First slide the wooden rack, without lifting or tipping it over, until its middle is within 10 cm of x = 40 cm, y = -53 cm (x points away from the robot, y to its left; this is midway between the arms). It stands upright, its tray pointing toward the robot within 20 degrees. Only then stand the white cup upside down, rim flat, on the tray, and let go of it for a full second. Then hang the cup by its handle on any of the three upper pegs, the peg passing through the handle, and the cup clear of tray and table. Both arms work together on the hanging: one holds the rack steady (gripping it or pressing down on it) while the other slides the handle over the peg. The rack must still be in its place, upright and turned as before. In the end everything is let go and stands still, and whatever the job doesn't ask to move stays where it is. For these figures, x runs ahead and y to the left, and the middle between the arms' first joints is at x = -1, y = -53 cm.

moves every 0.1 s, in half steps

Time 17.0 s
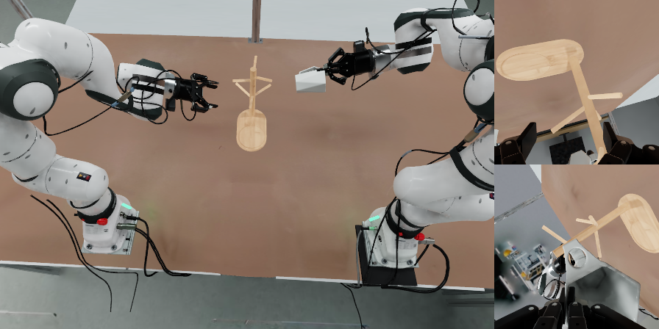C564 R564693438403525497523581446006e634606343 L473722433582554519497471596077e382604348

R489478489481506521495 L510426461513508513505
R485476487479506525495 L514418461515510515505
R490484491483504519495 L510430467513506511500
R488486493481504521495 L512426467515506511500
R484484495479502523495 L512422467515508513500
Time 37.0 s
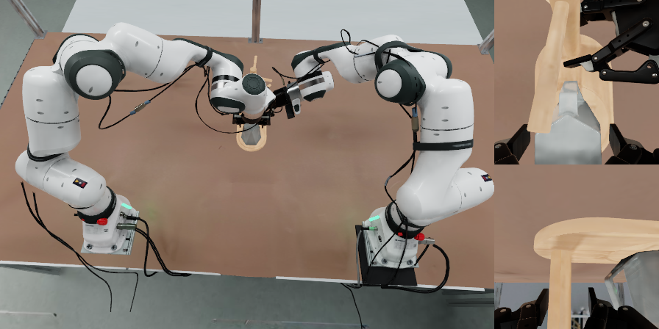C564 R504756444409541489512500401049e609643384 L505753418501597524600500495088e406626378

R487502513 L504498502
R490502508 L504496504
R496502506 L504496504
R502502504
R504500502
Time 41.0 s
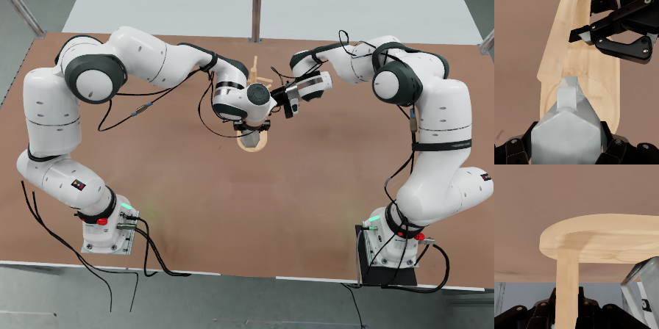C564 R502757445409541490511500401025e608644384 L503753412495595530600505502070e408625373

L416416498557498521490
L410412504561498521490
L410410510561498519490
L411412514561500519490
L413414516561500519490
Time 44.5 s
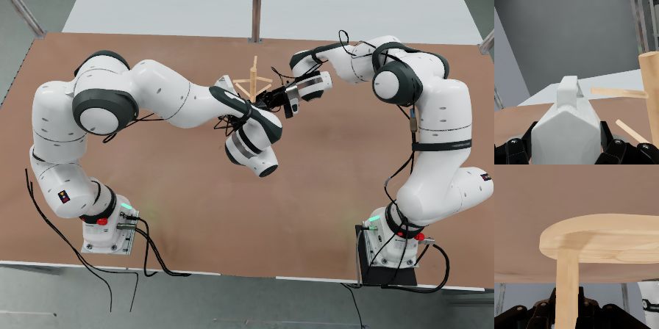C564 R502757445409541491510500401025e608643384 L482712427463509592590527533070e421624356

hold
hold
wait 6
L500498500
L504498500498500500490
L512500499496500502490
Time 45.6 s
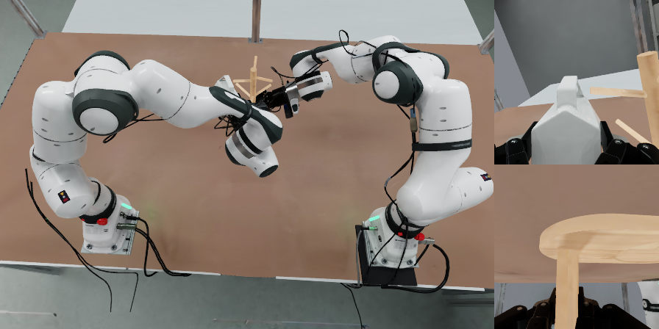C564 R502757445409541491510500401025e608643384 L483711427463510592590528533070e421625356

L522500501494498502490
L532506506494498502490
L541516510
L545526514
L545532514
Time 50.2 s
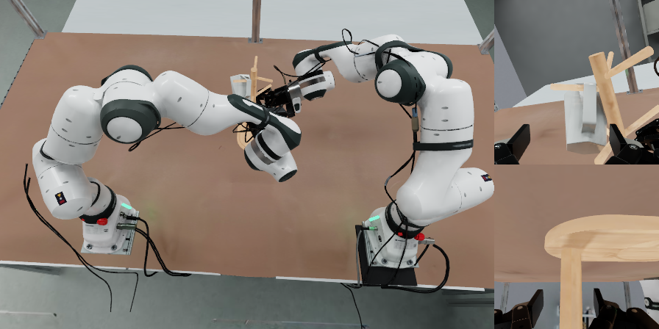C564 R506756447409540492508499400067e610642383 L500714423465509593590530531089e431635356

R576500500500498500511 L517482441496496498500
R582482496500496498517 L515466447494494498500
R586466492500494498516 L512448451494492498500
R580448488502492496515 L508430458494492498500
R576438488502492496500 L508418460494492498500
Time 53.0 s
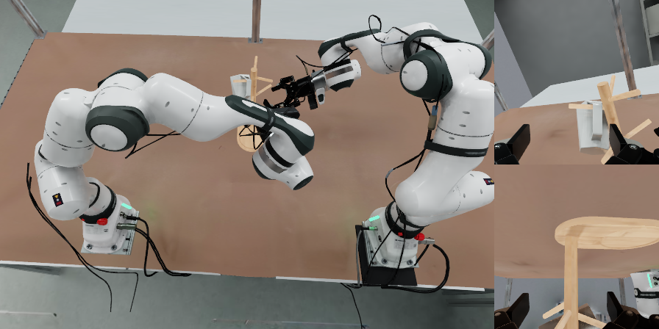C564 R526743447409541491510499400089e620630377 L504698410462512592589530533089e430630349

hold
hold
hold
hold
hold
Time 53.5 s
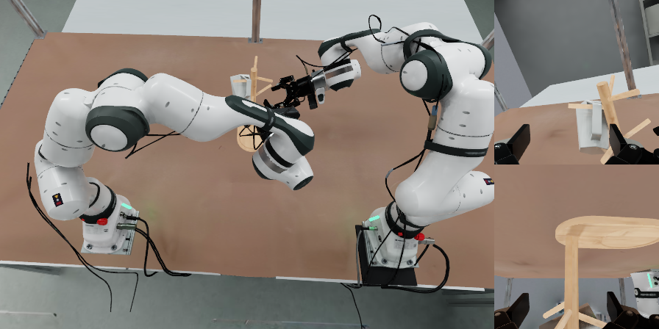C564 R526743447409541491510499400089e620630377 L504698410462512592590530533089e430630349

hold
hold
hold
hold
hold
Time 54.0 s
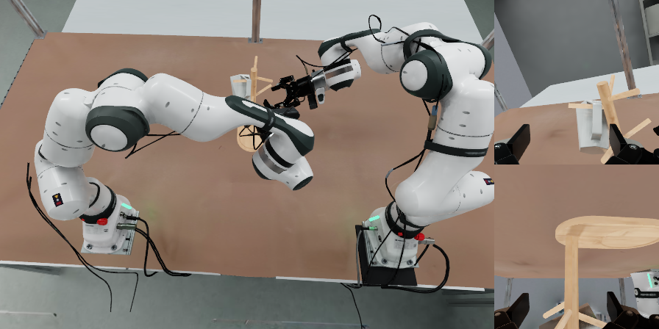C564 R526743447409541491510499400089e620630377 L504698410462511592589530533089e430630349

done
